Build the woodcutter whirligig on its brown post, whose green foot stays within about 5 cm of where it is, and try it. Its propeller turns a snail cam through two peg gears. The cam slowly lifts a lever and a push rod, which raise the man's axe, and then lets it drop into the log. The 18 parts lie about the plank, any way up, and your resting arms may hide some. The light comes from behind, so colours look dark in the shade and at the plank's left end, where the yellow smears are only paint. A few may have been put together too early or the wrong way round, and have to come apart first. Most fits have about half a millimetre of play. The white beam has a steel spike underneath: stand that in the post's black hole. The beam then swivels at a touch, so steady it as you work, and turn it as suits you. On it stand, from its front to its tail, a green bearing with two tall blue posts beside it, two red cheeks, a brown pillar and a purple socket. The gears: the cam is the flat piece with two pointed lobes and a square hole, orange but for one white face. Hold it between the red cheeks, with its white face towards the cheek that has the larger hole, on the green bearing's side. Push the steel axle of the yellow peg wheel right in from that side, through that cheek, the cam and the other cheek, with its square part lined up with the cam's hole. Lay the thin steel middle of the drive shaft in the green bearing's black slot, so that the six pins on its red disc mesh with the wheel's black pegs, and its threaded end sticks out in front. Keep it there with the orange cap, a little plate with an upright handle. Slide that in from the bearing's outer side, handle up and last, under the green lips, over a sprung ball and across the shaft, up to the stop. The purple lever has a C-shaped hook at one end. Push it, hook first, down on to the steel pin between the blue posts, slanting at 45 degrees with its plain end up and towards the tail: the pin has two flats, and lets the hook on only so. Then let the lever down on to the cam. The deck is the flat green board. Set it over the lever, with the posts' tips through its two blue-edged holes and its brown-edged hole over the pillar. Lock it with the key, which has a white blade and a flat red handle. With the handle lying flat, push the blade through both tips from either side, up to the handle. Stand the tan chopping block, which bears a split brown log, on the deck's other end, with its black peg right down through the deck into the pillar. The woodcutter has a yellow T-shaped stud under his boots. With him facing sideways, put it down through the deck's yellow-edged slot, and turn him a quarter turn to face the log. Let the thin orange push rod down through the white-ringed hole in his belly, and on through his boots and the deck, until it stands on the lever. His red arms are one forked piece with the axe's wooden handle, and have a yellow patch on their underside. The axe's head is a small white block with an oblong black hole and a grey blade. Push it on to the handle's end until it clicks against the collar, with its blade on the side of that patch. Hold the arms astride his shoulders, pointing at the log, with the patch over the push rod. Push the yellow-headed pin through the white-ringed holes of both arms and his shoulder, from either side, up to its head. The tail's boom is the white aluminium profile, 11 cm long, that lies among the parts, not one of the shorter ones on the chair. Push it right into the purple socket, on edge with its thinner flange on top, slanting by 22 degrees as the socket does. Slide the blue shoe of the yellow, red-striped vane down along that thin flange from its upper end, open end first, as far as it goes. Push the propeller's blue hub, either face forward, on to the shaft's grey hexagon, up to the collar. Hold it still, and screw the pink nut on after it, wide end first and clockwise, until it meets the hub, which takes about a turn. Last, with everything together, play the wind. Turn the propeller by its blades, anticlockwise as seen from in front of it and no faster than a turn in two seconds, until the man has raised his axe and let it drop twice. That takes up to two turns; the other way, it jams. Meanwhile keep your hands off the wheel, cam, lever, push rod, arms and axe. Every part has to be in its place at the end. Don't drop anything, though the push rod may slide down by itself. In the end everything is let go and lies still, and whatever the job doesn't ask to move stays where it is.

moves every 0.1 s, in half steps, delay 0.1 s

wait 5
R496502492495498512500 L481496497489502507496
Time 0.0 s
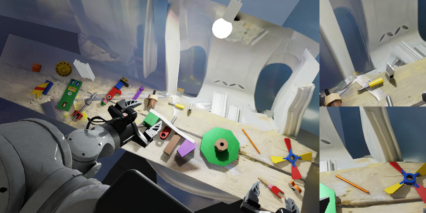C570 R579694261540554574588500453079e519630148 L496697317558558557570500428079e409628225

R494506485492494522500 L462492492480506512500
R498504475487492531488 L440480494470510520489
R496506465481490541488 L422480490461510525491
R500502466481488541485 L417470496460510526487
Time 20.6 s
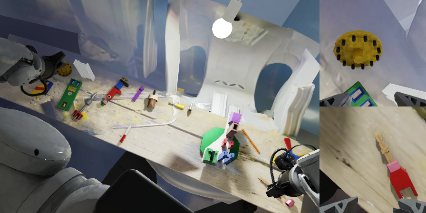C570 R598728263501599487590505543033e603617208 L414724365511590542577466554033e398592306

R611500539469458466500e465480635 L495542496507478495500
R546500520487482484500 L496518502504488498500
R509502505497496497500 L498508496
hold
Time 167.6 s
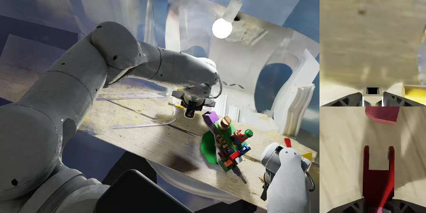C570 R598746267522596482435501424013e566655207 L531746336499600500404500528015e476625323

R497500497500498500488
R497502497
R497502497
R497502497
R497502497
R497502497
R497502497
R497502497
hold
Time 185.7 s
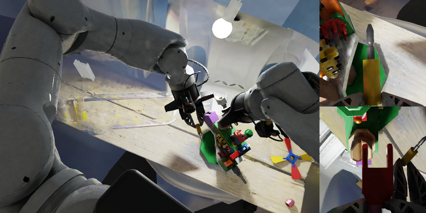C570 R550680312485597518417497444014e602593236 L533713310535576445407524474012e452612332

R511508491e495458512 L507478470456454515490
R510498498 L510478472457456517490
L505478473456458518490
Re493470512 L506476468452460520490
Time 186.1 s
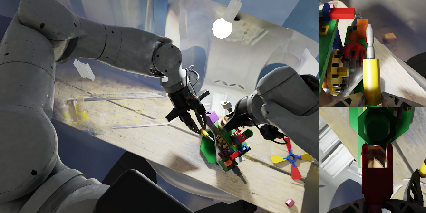C570 R553682310488598517418500442014e601587238 L535708304547561437420499440012e446616330

Re489460517 L506476468451462521490
R504498501 L507476470449466520490
L507478470448470522490
Re490470512 L506480471447472523490e487532481
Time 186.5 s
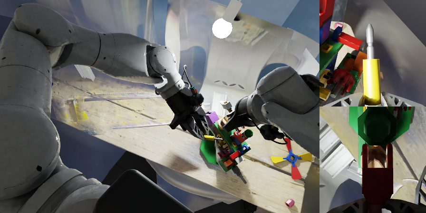C570 R553682310488598517418500442014e599582240 L537702297557545431441463428012e443619328

Re484462516 L508478472447474523490e485534480
R504498501 L508478472444476523490
L508478475442480522490
L508480472442482522490
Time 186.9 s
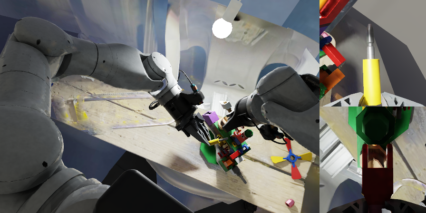C570 R552682310488598517418500442014e597577242 L539696292564526428463428442012e441625324

Re485470511 L508480472442482522490
Re482466516 L506480471442482522490
R507498501 L507480470442482522490
R503498500 L515482476445484522490
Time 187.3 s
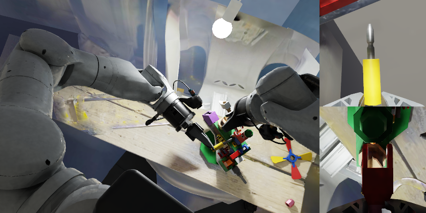C570 R552682310488598517418500442014e595574244 L541691287571506430483405474012e441630321

L523482482446486520490e493534474
Re488482508 L524488496470492511490e501526480
Re487480510 L521500510493496502490
L515500513
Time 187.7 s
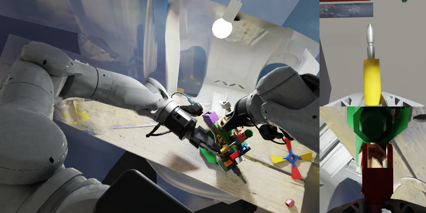C570 R552682310488598517418500442014e595572244 L544688284576495436495400502012e440634318

L506500505
hold
hold
R503502500497502500490
R507502498
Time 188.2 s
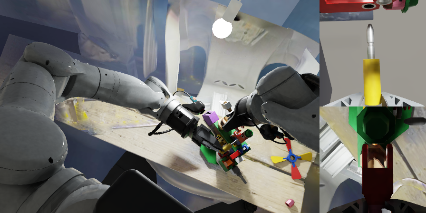C570 R552682310488598517418500442014e594571245 L545688285577495436494400501012e441635318

R508502496
R507504495
R508504494e495488503
R509506492e494488500
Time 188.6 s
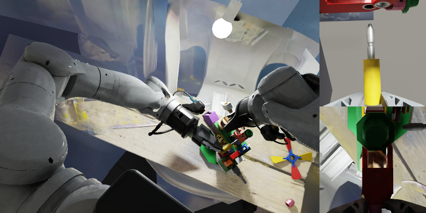C570 R553682310488598516418499443014e594570245 L546689285577495436495400501012e441635318

R509506489
R506506490
R506504492
R508504494
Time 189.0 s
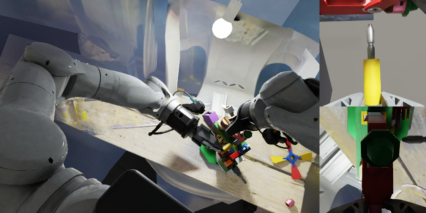C570 R554684308488598516418499443014e594569244 L546688285577495436495400501012e441635318

R509506492
R508506491
R504504495
hold
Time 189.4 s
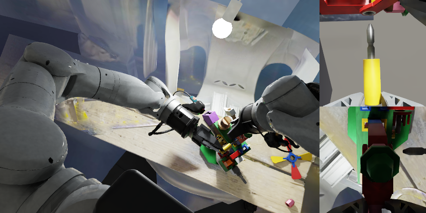C570 R555684306488598516418499443014e594569243 L546688285577495436494400501012e441635318

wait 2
R503498500500502497490 L502502501501504498490
R501498498501504496490 L503502505503508497490
L505504507501506498490
R496498499 L503504505
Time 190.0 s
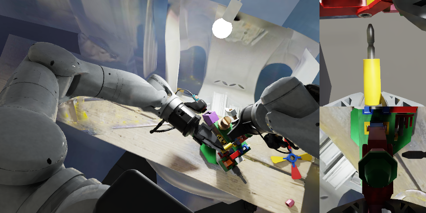C570 R556685306490598516417501444014e594569243 L546688286575494434493400501012e443635318

L505504504
L507504504
L509502505
L510500506
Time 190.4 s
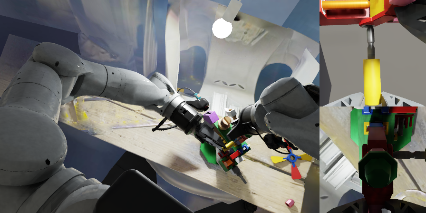C570 R556685306491598517417501444014e594569243 L548689287574494433493400501012e445636318

L510500506
L510500506
Re493492505 L509500508
Re493492505 L509500508
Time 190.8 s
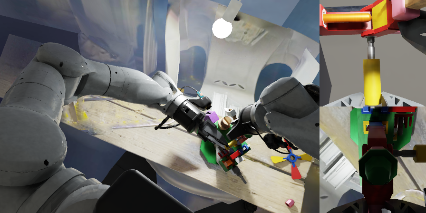C570 R556684306490598517417501444014e594569243 L550689288574494433493400501012e447636318

L510500506
L510500506
L510500506
L512500507
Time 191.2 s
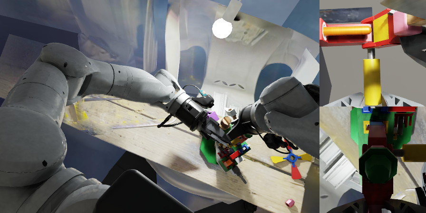C570 R556684306490598517417501444014e594568244 L552689290574494433493400501012e449636318

L512500507
L510500506
L505500504
L503500503
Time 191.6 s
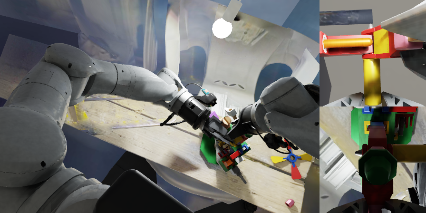C570 R556684306491598517417502444014e594568244 L553689291574494433493400501012e451637318

hold
hold
R498500499499500502516 L502500501503500500516
R498500499499500502516 L502500501503500500516
R500500500500500500513 L502500501500500500513
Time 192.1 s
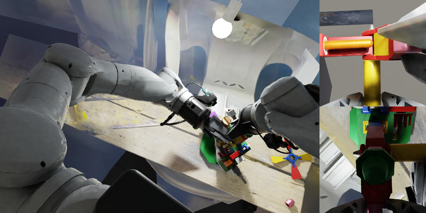C570 R556684306490598516417501444021e594568244 L554689291574495433493400501019e451637318

hold
hold
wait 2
R504484498 L487502510
R504470495 L476502519
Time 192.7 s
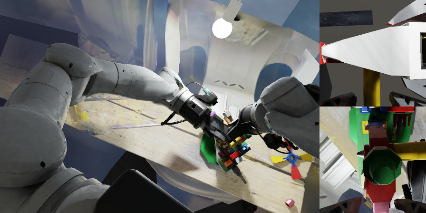C570 R556684306490598516417501444028e594567243 L554688291574494433493400501026e451636318

R514446493501504498500 L458508538502500507500
R523432488501506498500 L446506552502500510500
R563440485505520497508 L440500559500496531507
R596456482507534495508 L441496558498494553507
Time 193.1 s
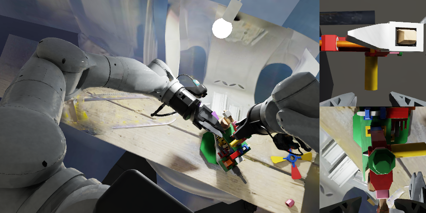C570 R559674303491598517415502448030e595562236 L545689299575500434501400502028e446632320

R614476473507542495510 L442484553496494557508
R614486473508542496506 L449480548496496557505
R608518473510546498508 L455490548498494558506
R601544475513550497505e524530455 L462498549499492557505
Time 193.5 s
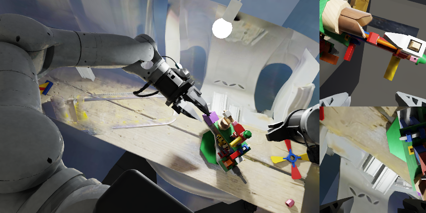C570 R581670299500597524404507475042e601561222 L534689311572530437543410507037e433619325

R580578473511546499505 L473512548501488558507
R565598476510542501500 L483524551501486558505
R552610476509540502500 L497538544509482552500
R530572480504524501500 L504524527504490532500
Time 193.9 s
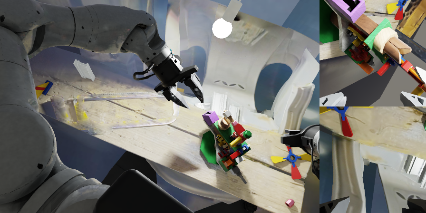C570 R597684297510594533401508507047e605570217 L529693322560558445575435513044e433611328

R528574479504522501500e513556497 L513518516496484533500e497664417
R542588488512532502500e513574500 L526530519497470547500e524642431
R546614476510540503500 L532542524501454561500e547612448
R545616478509538502500 L540538499502450559500e558578465
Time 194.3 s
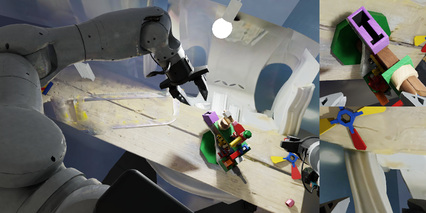C570 R605700295517591537404506529047e607583218 L532700325546576454588458519044e436626322

R545614478510536501500 L556524474507460548500
R546614479512538502500 L559524464512466544500
R545616478512538502500 L561524462514468546500
R533590483507528501500 L548518467510476535500
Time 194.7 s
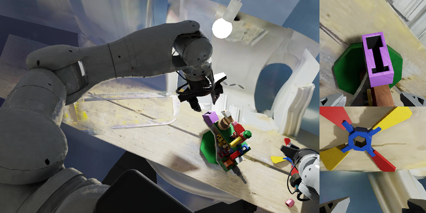C570 R615721292527587540416501554047e606599222 L542707322526592472588490547044e450636318

R520568483504520501500e484562500 L535512480508484525500
R511534493503510500500e492536494 L512508495505492512500
R502514494 L505502497
L497502503
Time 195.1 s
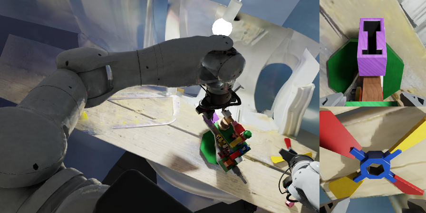C570 R619732290532586540423499564047e604609223 L548709318515596478583500555044e462637317

hold
hold
hold
hold
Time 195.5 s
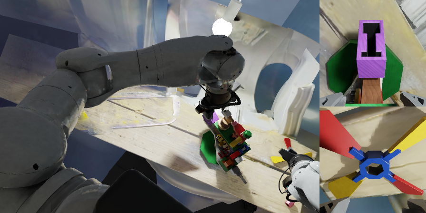C570 R619732290532586540423499564047e604610223 L548709318515596478583500555044e462637317

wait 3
R498524496 L495520506
R497540495 L491536511
R492538494 L487536510
R496530499 L493528505
R499526504 L499526502
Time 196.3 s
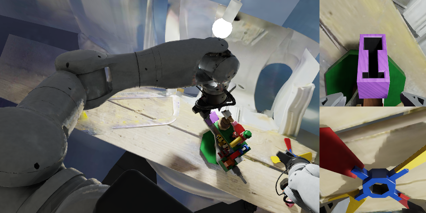C570 R619738289532586539423500564047e602614224 L547715320515597479583500555044e461638316

R499524504 L498524499
R499520502 L497520500e506496502
R500516503 L500516500e507496504
R500514506 L500512500
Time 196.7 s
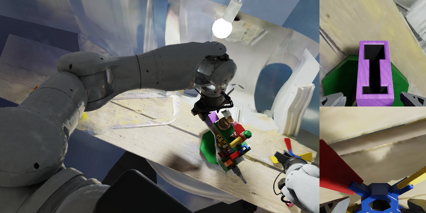C570 R619742290532586539423500564047e600617226 L546719320515597478583500555044e462639316

R501512508 L503512500
R500512506 L504512495
R500510506 L502514494
R500506503 L503508497
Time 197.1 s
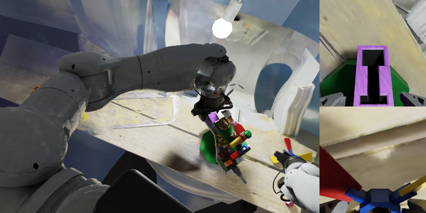C570 R620744291532586539423500564047e599619227 L546722320515597479583500555044e462639316

R497504503
R497502503499500502460 L500500500499500502460
R496500502499500502460 L501500498499500502460
R497498503502500501467 L503500500500500500469
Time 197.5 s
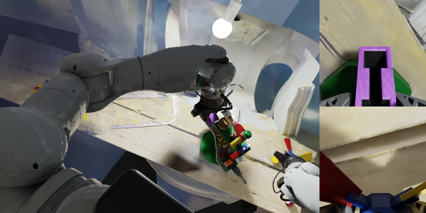C570 R620745291532587539423500564032e598620227 L546723320514597478583500555029e463639315

R500498503502500501472 L501500498500500500474
R500498503500500500472 L501498498500500500474
R497500503500500500472 L503498500500500500474
hold
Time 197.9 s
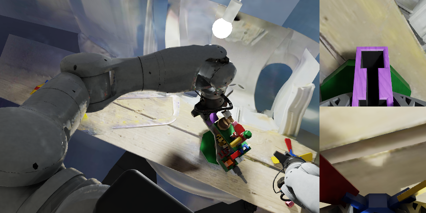C570 R620745291532587539423500564030e598620227 L546723320514597478583500556027e463639315

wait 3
R499482502 L503500500500502500490
R499468502 L504500501500504500490
R496448489509508505490 L507500501500508500490
R488436474516514509490 L507500501500510500490
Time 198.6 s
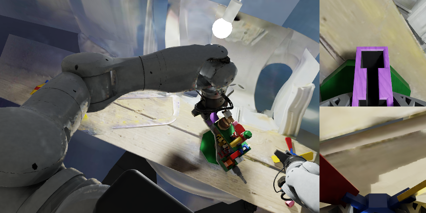C570 R619741291531586540424498565030e600617225 L547723320514597478584500554027e464639315

R473452448529524519490 L507500501500510500490
R460470435539532525490 L507500501500510500490
R450488416541536529490 L507500501500510500490
R444492417540536531490 L507500501500510500490
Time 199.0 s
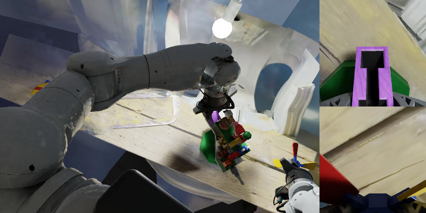C570 R614732282529579554439472574030e605613209 L548722320512597478588500548027e467638316

R441494424537534534490 L507500501500510500490
R436492433539532535490 L509500502500510500490
R430492444537530536490e475528424 L509500502500510500490
R423496449535528540490e472532434 L507500501500510500490
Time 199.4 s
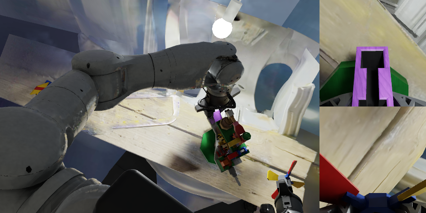C570 R602728270526566570467438571030e603616193 L550722321511597477591500541027e470637316

R417496459536526544490 L507500501500510500490
R410496467536522544490 L507500501499510502490
R410496474536520544490 L507500501499510502490
R407498477535520545490 L507500501500508500490
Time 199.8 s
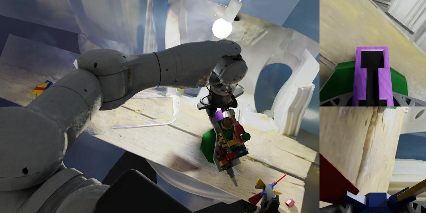C570 R586725264521551583502415552030e597623183 L551722321509597476594500535027e473636316

R406498478535520545490 L507500501500508500490
R406496481535518545490 L507500501498510499490
R409498487533518541490 L507500501500510500490
R414498493532518540490 L507500501500510500490
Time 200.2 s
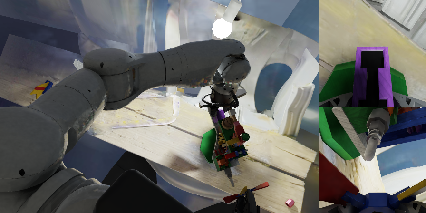C570 R568723262520533592536410525030e589633181 L553722322507597475596500529027e476635316

R442502506518510523490 L507500501500508500490
R476504513505502507490e480516493 L504500501
R498500512e492504491
hold
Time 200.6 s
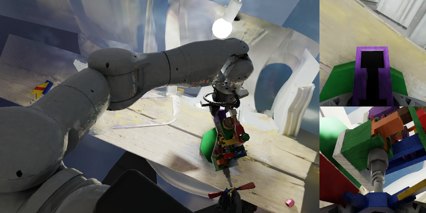C570 R559723263521525594549414512030e582641181 L554722322506597475597500524027e478635315

hold
hold
hold
R502502501495498512490
R503502503492498525490
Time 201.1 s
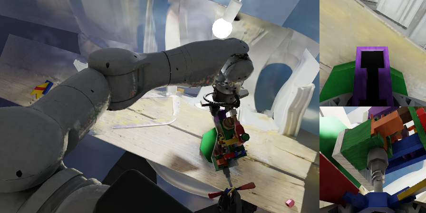C570 R558723263520526594551415513030e582640181 L554722322506597475597500524027e479635315

R509496505494500529490
R507496504494498529490
R507496504492498528490
R509496505492498528490
